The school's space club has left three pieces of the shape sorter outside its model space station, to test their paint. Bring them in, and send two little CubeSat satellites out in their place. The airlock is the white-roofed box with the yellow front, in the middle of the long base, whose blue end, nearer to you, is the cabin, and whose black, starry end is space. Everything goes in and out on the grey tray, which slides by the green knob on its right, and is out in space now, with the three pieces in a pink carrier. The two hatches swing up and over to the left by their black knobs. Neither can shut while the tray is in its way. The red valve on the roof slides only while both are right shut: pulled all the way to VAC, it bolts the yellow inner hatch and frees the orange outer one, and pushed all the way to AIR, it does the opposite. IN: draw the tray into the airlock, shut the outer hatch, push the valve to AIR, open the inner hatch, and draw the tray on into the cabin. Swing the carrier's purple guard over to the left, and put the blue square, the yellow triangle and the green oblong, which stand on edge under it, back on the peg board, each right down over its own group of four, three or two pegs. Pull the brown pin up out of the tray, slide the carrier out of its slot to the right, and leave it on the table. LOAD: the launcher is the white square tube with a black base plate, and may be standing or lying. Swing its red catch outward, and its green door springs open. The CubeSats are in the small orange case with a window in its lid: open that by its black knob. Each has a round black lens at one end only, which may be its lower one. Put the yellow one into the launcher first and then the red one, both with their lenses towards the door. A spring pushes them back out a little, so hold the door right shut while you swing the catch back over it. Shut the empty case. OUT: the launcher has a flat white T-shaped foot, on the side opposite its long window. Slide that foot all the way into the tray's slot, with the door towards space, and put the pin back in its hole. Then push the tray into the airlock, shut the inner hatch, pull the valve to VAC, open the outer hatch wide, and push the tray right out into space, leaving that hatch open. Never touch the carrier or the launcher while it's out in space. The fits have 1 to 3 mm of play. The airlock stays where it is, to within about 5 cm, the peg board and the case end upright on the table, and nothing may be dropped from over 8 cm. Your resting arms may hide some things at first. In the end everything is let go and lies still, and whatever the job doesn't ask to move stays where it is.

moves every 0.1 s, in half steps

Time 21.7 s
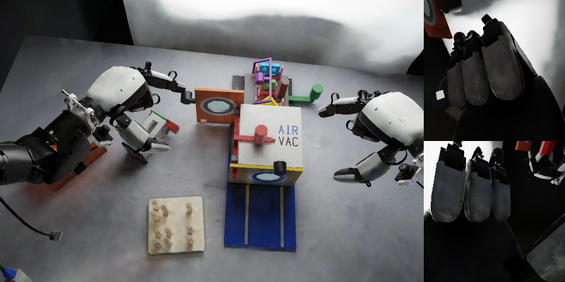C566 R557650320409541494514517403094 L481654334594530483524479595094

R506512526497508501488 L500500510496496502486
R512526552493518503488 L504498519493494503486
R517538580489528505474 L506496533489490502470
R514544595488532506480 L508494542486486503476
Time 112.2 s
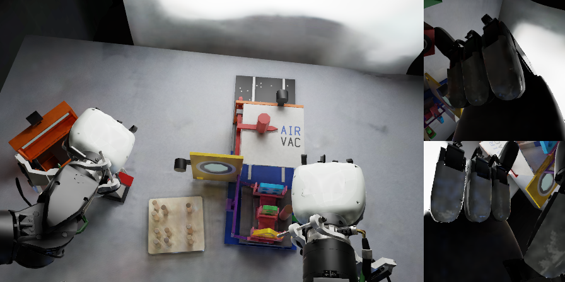C566 R542645288466591522473513404042 L452654309509600497527501596028

hold
hold
R498500499 L499508502
R499500497 L499514502
R471494507502500508496 L498520499
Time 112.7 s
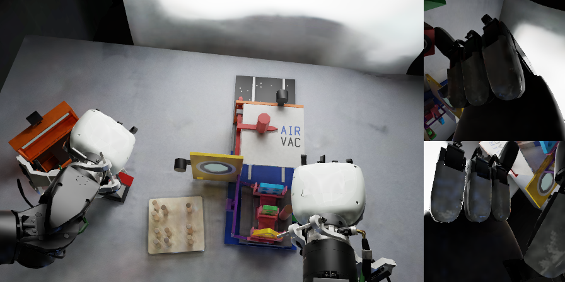C566 R541645288465591522473513404042 L451656309510599497527501596028

R443486516503500514500 L500520500
R405488524502498521500 L500514500499500502523
R381492532503496527500 L500506500500500500523
R369500531502494528500 L500502500500500500519
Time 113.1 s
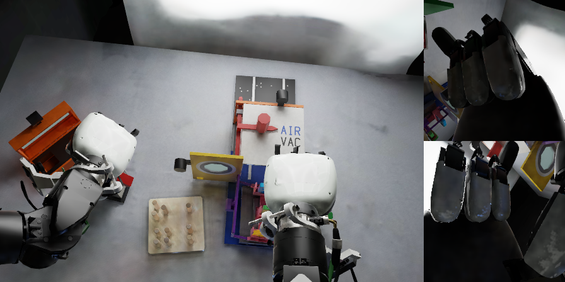C566 R526644292453585523471510405042 L452658309510599497527500596036

R366504529502492528500 L498500499500500500511
R367512527503492527494 L500500500500500500508
R368518525502492526494 L498500499500500500506
R369524524500494524494 L502480497500500500505
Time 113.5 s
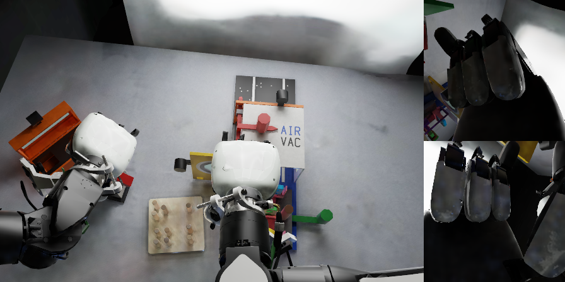C566 R504646298437574524471507404038 L451658309509600497527501596041

R370528522500494524500 L505460496500500500505
R370532522502494526500 L486444510501482491495
R373538519500492524500 L459436525503466485494
R378546518498494523500 L438442533506454480491
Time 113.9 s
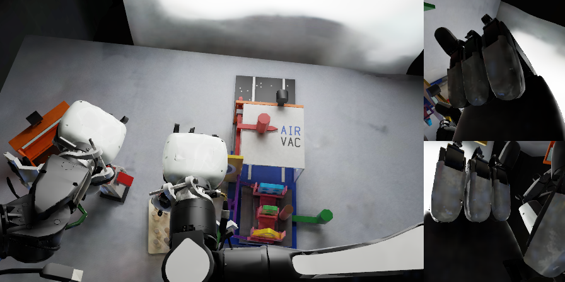C566 R484649303426563524472504404037 L450650310512599496519502598041

R381552517498494523500 L434450532510448478493
R408546509499496516500 L435462528514448476488
R434540503499496509500 L439468526518450474491
R465524498 L443476519521460470487
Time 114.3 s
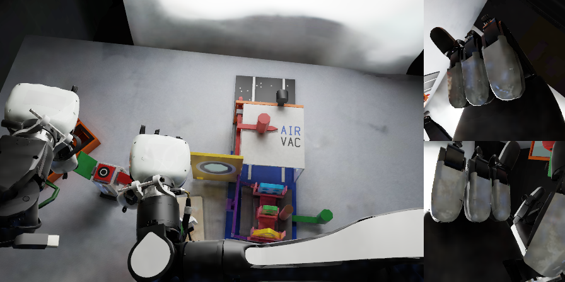C566 R467657306418553522475501403037 L439643316533593514481492598028

R484512499 L448482515523468467491
R496504499 L451490507520482475489
L453494504516490480493
L463498501511498484492
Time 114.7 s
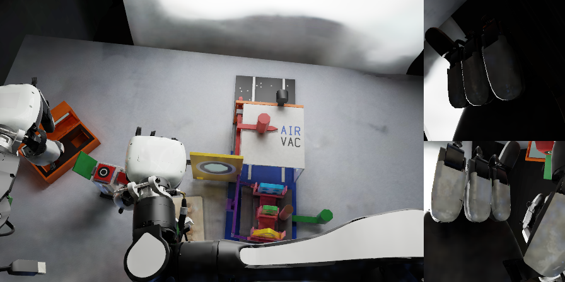C566 R466658306418553521475500403037 L434641318553579532465486593016

L467500499509502487494
L472504498509506487494
L476510496506508487500
L479514495504512483500
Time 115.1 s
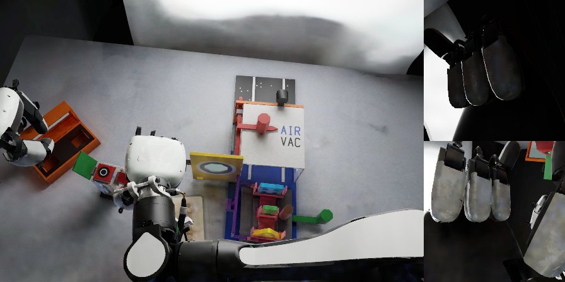C566 R466658306418553521475500403037 L432640318566566536465485592009

L483518496503514478500
L483526493501520474493
L487532491500524466493
L492542487492530458500
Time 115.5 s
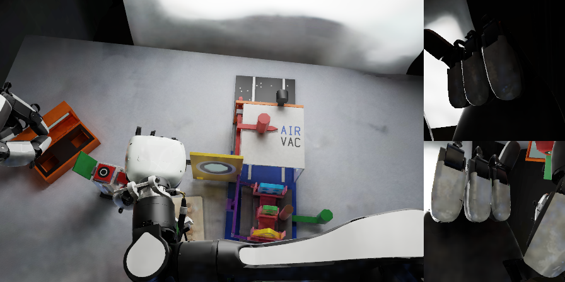C566 R466658306418553521475500403037 L432642318586544527474491596000

L495550482487532452500
L501554481483532454500
L505554482481528457500
L518556481479524464500
